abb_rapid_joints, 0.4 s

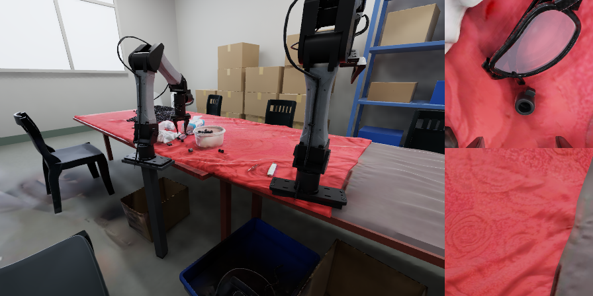R joints -13 78 99 -82 -5 -12, 283 -349 322, 48 -2 -88, 0 -100 3, 98. L joints 7 99 66 -57 -2 -34, 296 340 65, -1 3 -100, 66 -75 -3, 37. Camera -543 -280 331, 86 38 -34, 41 -91 -1
T_ROB_R: MoveAbsJ [-12.9,77.6,98.7,-82.4,-5.0,-12.1], vmax, fine, tool0;
T_ROB_R: g_MoveTo 98.0;
T_ROB_L: MoveAbsJ [6.5,99.3,65.8,-56.8,-2.0,-34.4], vmax, fine, tool0;
T_ROB_L: g_MoveTo 36.6;

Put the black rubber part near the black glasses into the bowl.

T_ROB_R: g_MoveTo 98.2;
T_ROB_L: MoveAbsJ [7.0,100.2,65.4,-55.6,-0.2,-34.8], vmax, fine, tool0;
T_ROB_L: g_MoveTo 37.2;
